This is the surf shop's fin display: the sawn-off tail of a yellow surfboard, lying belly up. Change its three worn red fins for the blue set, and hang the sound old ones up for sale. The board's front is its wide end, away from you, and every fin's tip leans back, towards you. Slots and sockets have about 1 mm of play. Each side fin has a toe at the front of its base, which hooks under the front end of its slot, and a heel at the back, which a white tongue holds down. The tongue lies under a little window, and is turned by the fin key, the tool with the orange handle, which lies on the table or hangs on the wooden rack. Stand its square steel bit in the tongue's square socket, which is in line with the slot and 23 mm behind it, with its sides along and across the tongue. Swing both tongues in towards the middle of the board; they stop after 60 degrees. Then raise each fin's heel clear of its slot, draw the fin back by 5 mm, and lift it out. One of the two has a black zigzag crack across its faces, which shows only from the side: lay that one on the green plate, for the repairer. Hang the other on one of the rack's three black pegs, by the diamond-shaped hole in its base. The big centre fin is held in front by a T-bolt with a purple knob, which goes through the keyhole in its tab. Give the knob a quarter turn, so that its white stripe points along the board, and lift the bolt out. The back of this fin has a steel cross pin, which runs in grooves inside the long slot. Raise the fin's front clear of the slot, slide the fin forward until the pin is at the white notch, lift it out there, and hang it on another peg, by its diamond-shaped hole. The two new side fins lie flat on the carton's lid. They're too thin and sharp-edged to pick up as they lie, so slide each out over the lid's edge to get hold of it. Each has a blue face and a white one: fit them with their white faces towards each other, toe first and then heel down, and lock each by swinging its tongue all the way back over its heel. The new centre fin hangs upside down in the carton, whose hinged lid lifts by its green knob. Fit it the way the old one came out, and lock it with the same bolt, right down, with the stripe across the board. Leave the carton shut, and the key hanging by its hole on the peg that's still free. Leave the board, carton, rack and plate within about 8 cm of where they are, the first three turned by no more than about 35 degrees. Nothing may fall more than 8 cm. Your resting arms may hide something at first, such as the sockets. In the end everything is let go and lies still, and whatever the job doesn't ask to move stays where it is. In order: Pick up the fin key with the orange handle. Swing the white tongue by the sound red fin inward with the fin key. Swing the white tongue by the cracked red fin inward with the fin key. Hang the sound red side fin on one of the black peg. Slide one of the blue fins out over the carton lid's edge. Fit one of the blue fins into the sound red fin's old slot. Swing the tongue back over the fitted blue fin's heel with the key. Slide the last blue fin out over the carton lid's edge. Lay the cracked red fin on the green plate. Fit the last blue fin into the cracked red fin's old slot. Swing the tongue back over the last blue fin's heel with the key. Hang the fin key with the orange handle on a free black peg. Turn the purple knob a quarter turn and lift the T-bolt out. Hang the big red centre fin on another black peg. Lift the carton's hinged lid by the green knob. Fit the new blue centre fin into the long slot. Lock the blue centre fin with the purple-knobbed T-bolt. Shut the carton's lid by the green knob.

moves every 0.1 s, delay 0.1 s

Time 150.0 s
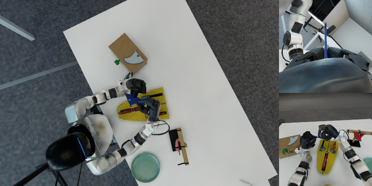C588 R500706248409494542534433565003e489726185 L496708252495449414540421545003e444735253

R502504498
R502504499
R502504499
R502504499
R503504499
R502504499
R502504499
R503504499
R502504499
R503504499
R503504499
R502504499
R503504499
R503504499 L500500500500500500536
R503504499 L500500500500500500536
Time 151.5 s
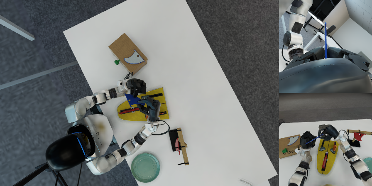C588 R500706248409494541534433565003e489727185 L495708252495449414540420545005e444735253

R503504499 L500500500499500500528
R502504499 L501499502498499501518
R502503499 L501499502499499500512
R501502499 L501499501499499500509
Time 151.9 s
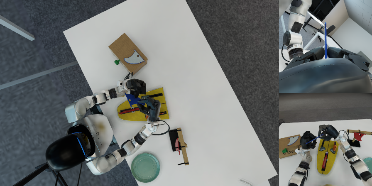C588 R500706248410493542535433566003e489727185 L495709252494449414541420544026e444735253

R501502499 L501499502499499500507
R501502499 L500498502499499500506
R501502499 L500499502499499500505
R501502499 L500499501500499500505
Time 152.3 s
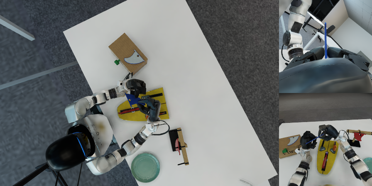C588 R500706248410493542536433565003e489727185 L495709252494449414541420544029e444735253

R501502499 L501499502500499500505
R501502499 L501499502499499500505
R501502499 L501499502499499500505
L501499502499499500505
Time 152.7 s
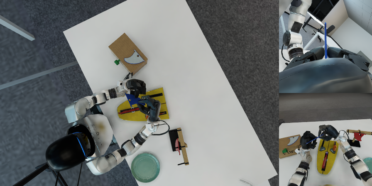C588 R500706248410493542536433565003e489727185 L495709252494450414541420544030e444735253

L501499502
L501499502
L501499502
L500498502
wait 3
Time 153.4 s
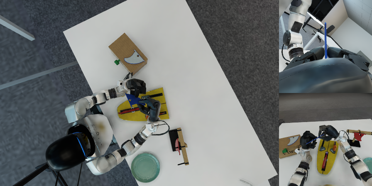C588 R500707248410493543536434565003e489727184 L495708252495449414541421545030e444735253

hold
L501506511
L502513521
L501515529500499500500
L498515529500498501500
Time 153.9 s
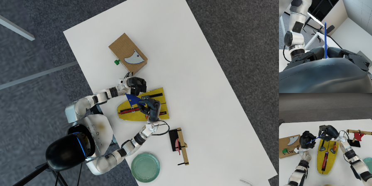C588 R500707248410493543536434565003e489727184 L496710256494451413541420543030e445734254

L487505517507497505506
L477495507513496509506
L473488495520499510507
L478484489520501510506
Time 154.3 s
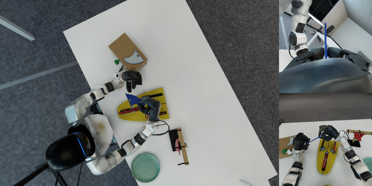C588 R500707248410493543536434565003e489727184 L490713263502459409546419537031e439733260

L481486493520500510507
L481489496520498510507
L483491499519497510508
L484491502519496509507
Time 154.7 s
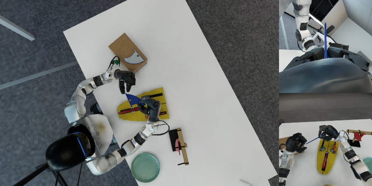C588 R500707248410492543536434565003e489727184 L483709260506484401558420516034e424729268

R502503501497501493500 L486492505519496509507
R505507501494502485500 L488493507519496509507
R506510503491503478500 L491495508519496509508
R506510504491503476500 L492495510519495509507
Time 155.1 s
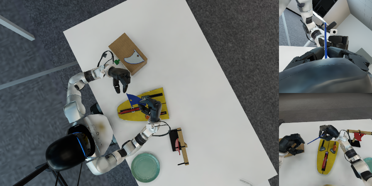C588 R502708248410501544532433567003e490726184 L478708260508510401569427499036e416722273

R506510504491504476500 L495497511519495509508
R507510504491504476500 L496498513519495509507
R507509504491504475500 L499499514519495509506
R507509505490504476500 L500501515520495510505
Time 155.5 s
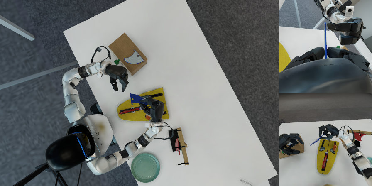C588 R504712249416529546517433573003e493722183 L476708262508534406578439485039e412713277

R507509504490504476500 L503502516520495510505
R508508504491504476500 L505502517520495509505
R507507504492503475500 L508505519520495509505
R507506504492503475500 L511509521520495511505
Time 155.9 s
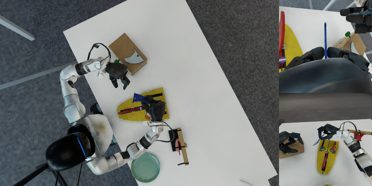C588 R506716250429555545504439579003e496718183 L477710266505557418585455474039e412707279

R508506503491503475500 L508506516513495507505
R508506503491504475500 L503503511506496504505
R509506504492504475500 L500499507501497501505
R510506504492504475500 L500496506500498499505
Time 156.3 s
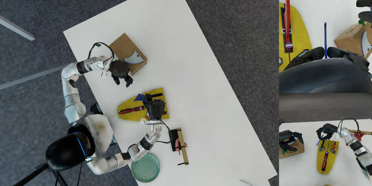C588 R508720250449576540491449585003e497716182 L480713269501568427589466470039e415704281

R510505504492504475500 L501495506500498498505
R511505503492505475500 L501495505500498498505
R511504503492505475500 L501495505500498498505
R511504504493505475500 L500494505500498498505
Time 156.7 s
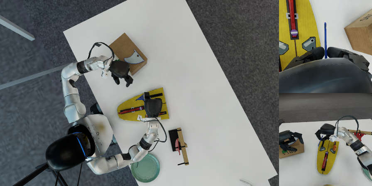C588 R510724251472590533482462591003e498714181 L480714270501568427590467470040e415704281

R512503504493504475500 L500494505
R512503504493505475500 L501494505
R513503503492505475500 L501494505
R512503503493505475500 L500494505
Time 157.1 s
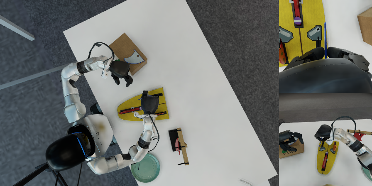C588 R513727252498597524476476594003e498713182 L480714270501568427590467470040e415704281

R512502503493505475500 L500494505
R512502504493505474500 L500494504
R512503505493504475500 L501494504
R511504505494504476500 L501494505
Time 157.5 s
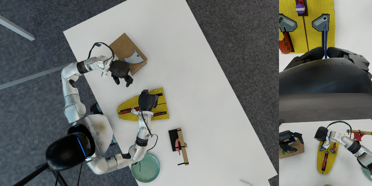C588 R515731253525596514476493597003e498713183 L480714270500568427590467470040e415704281

R509504503497503484500 L501494505500498498500
R507502502500502491500 L501494505500498498500
R505502501501501496500 L501494505500498498500
R505504501501501497500 L501494505500498498500
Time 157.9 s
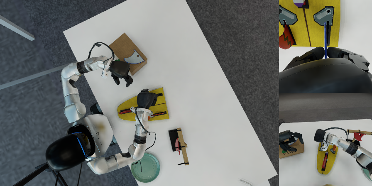C588 R517734254539592509477501597003e498714184 L480714270500568427590467470040e415704281

R505506500501502498500 L501494505500498498500
R505506500501502498500 L501494505500498498500
R505504500 L501494505500498498500
R505501500 L500494504
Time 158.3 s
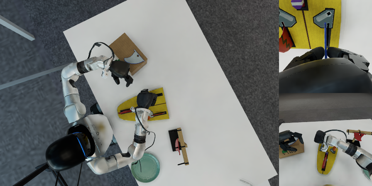C588 R517737254540591508477501597003e497715184 L480713270501568427590467471040e415704281

R505499500 L500495503
R505497500 L500497501
R505497501
R505497501
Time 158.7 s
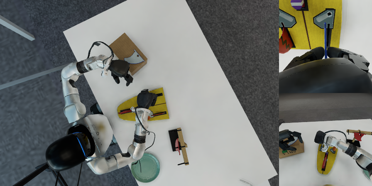C588 R517738253540591508477502597003e497715184 L480713271502569427590466471040e415704281

R505497500
R505496500
R505496501
R504496501
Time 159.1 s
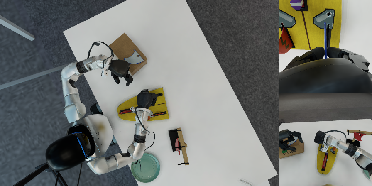C588 R517738254540591508477502597003e497715184 L480712271503568427590466471040e415704281

R504496500
R505496500
R504496501
R504496501
R504496501
R504496500
R505496500
R504496501
R504496501
R504496501
R504496500
R505496500
R504496501
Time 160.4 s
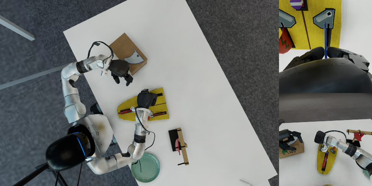C588 R517738254540591508477502597003e497716184 L480712271503568427590466472040e415704281

R503496501
R503497500
R503496500
R503496501
R503496501
R503496500
R503501499
R503505499
R503506499
R504506499
R504505499
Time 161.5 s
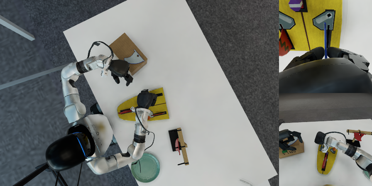C588 R517740253541591509477501597003e497716183 L480712271503568427590466472040e415704281

R504505500
R504503501
R505502501
R505502501
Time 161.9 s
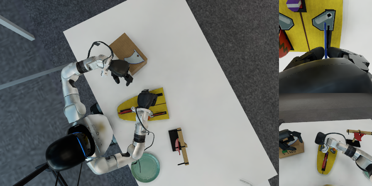C588 R518741254541591510477500597003e496717184 L480712271503568427590466472040e415704281

R506502501
R507502501
R507502500
R507502500
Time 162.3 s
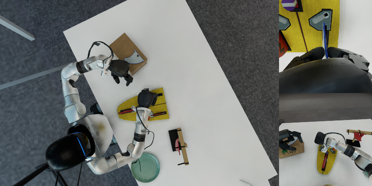C588 R518741255540591511477499597003e496717185 L480712271503568427590466472040e415704281

R507502500
R508502500
R507502500
R508502500
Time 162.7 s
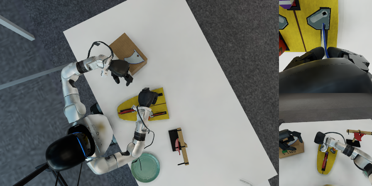C588 R518742256540591511477498597003e496716186 L480712271503568427590466472040e415704281

R508502500
R508502500
R508501499
R507501498
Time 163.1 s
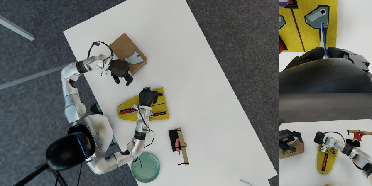C588 R519742257540591511477499597003e496716187 L480712271503568427590466472040e415704281

R506500498
R505500498
R505500498
R505500498
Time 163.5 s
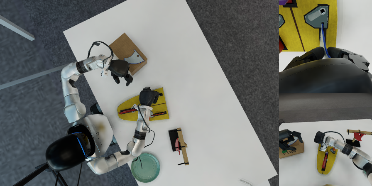C588 R520742257540591511477499597003e496716187 L480712271503568427590466472040e415704281

R505500497
R505500497
R505500497
R505499497
R505500497
R505500497
R505500497
R505500497
R505497496
R504494495
R502491496
R499488498
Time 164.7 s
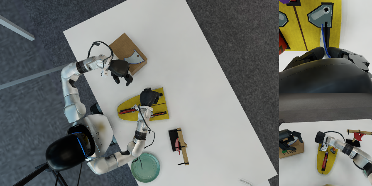C588 R521743256541591508478501598003e496715187 L480712271503568427590466472040e415704281

R495487501503499496500
R493487503505499494500
R495489503505500494500
R495494501503500493500
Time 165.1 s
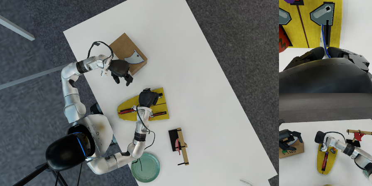C588 R520740255545589509478502598003e496716185 L480712271503568427590466472040e415704281

R494496500503500491500
R492497500504500488500
R492498500505500487500
R495497501504500491500
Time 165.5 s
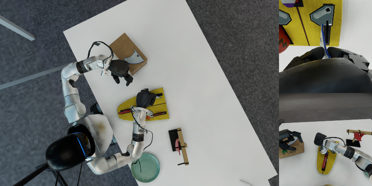C588 R518740255554583510478502598003e496718184 L480712271503568427590466472040e415704281

R498497501503499496500
R499497501
R499497501
R498497502
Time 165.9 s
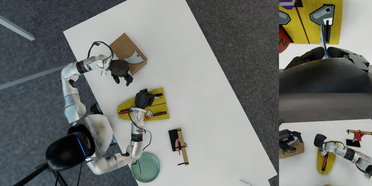C588 R517740254559580511478502598003e495719183 L480712271503568427590466472040e415704281

R499497502
R499498502
R499497502
R499497502
R499498501
R499498501
R499497502
R499497501
R499498501
R499498502
R498497502
R499497502
R499497502
R499497502
R498497502
R498497502
R499498502
R499498502
R499498502
R499498501
R499498501
R499498501
R499498501
R501498502503500504500
R502498503504500508500
R504499504504500512500
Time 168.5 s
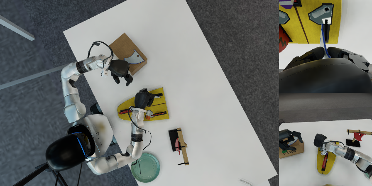C588 R517739255558581514477500597003e495719183 L480712271503568427590466472040e415704281

R505501503504500514500
R505499504504500514500
R505496505505500513500
R505495505505499513500
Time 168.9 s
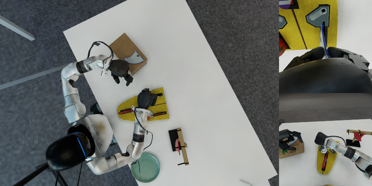C588 R519740255544588516479492597003e495718183 L480712271503568427590466472040e415704281

R505496505505499513500
R503496504504499508500
R502496503502500504500
R500495503
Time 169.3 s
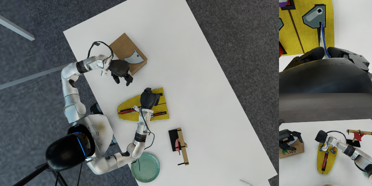C588 R520740256533592520480486597003e496717184 L480712271503568427590466472040e415704281

R501495502
R500495502
R500495502
R500495503
R500495503
R500495502
R501495502
R500495502
R500495503
R500495503
R500495502
R501495502
R500495502
R500495503
R500495503
R500496502
R500495502
R500495502
R500495503
R499495503
R500496502
R500496502
R500496502
R500496502
R499496503
R497497503502499496500
R496498502503498493500
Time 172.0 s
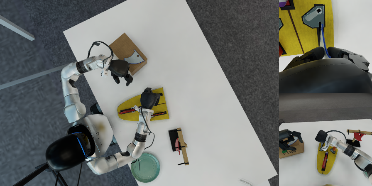C588 R520740256533592520481486597003e496717184 L480712271503568427590466472040e415704281

R494499502503497490500
R494503500502498490500
R497502500502499493500
R498501500501499496500
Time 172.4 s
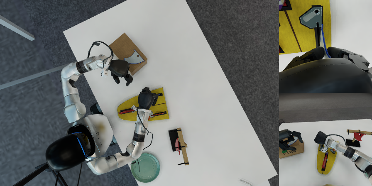C588 R518740257540588524477484596003e495719184 L480712271503568427590466472040e415704281

hold
hold
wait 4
R501502499
R501503498
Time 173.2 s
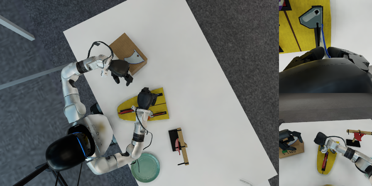C588 R518740257542587525476484596003e495719183 L480712271503568427590466472040e415704281

R501504498
R502505498500501500500
R501504499
R502505499
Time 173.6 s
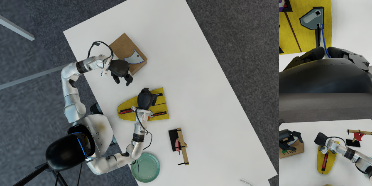C588 R518741257542587526475484596003e495720183 L480712271503568427590466472040e415704281

R502505499500501501500
R502505499
R501503500
R500502501
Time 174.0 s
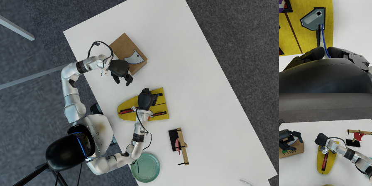C588 R518742256542587526476483596003e494720182 L480712271503568427590466472040e415704281

hold
hold
hold
hold
hold
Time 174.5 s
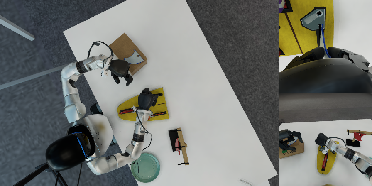C588 R519743256542587525477484596003e494720183 L480712271503568427590466472040e415704281

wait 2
R499499501
R499498502
R499498502
R499499502
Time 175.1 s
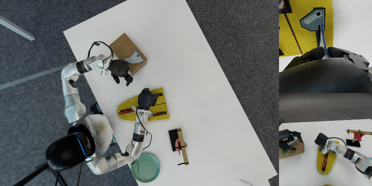C588 R518743257542587525477484596003e494721183 L480712271503568427590466472040e415704281

R500500501
R500501501
R501502500
R500502500
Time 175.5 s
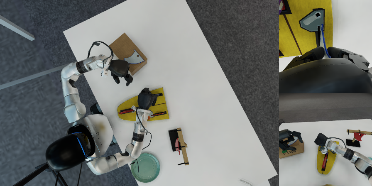C588 R518743257542587525477484596003e494721183 L480712271503568427590466472040e415704281

hold
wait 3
R501501499499501502500
R503501497498502504500
R504501496497503505500
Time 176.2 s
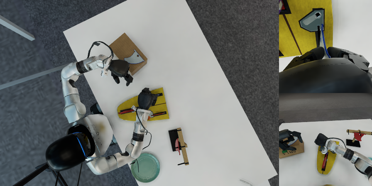C588 R518744257542587525477484596003e494721183 L480712271503568427590466472040e415704281

R505500496496503506500
R506500497495502507500
R507501498494501507500
R508501499495501507500
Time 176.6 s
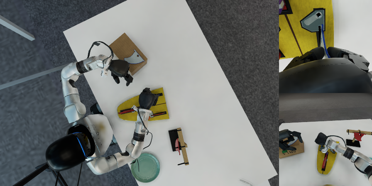C588 R519743257537590522479485597003e495719184 L480712271503568427590466472040e415704281

R509503498494501506500
R510503498496502504500
R510503497496502503500
R511503497497502502500
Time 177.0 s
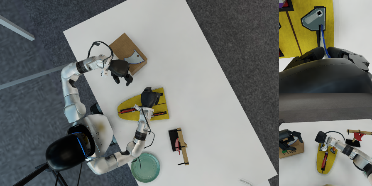C588 R521743258532593519479488597003e495717186 L480712271503568427590466472040e415704281

R511502497497502502500
R508501498498500499500
R504499499499498496500
R502500498498499493500
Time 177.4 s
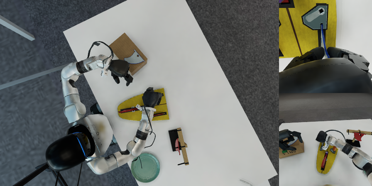C588 R523745257531594516480490597003e496716188 L480712271503568427590466472040e415704281

R500501498498500492500
R499500499499504492500
R499500500499506492500
R499501499499502492500
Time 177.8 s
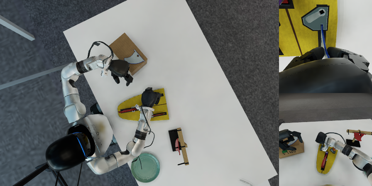C588 R522746257539591515480493598003e495717187 L480712271503568427590466472040e415704281

R499502497499498492500
R498503497499497492500
R497503497500498492500
R497504498500500492500
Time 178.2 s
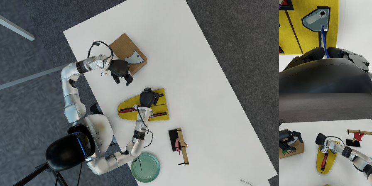C588 R521746257547587515479495598003e495719186 L480712271503568427590466472040e415704281

R497504498501501492500
R498502499500501495500
R499502499
R500502499
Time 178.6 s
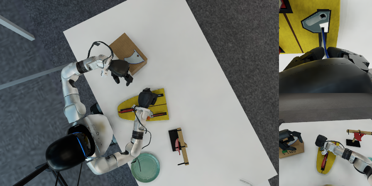C588 R521747256553583516479495598003e494720185 L480712271503568427590466472040e415704281

R500502498
R500502498
R500502499
R499502499
R500502499
R500502498
R500502498
R500502499
R499502499
R499502499
R500501499
hold
R500501499500500500536
R500501499500500500536
R500500500500500500529
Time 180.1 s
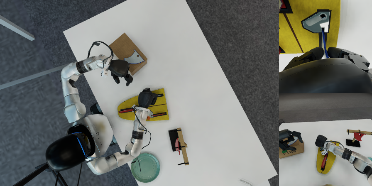C588 R521747256553583515479495598011e494720185 L480712271503568427590466472040e415704281

R501499500500500500519
R501499500500500500513
R501499500500500500509
R501499500500500500507
